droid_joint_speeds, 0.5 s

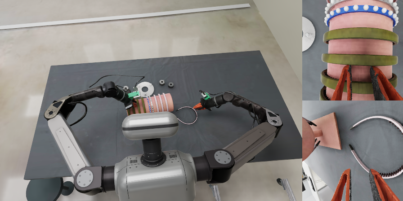R joints 17 114 -84 35 -46 14, 413 -318 104, 10 71 -69, -11 -69 -72, 22. L joints -38 146 -69 1 60 7, 438 78 210, 5 -47 -88, -99 -12 0, 22. Camera -95 10 1200, 48 -3 -88, -10 -99 -2

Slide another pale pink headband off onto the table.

[0.73, 0.75, 0.25, -0.92, -1.02, 1.46, 0.77, 0.00, 0.00, 0.00, 0.00, 0.00, 0.00, 0.78]
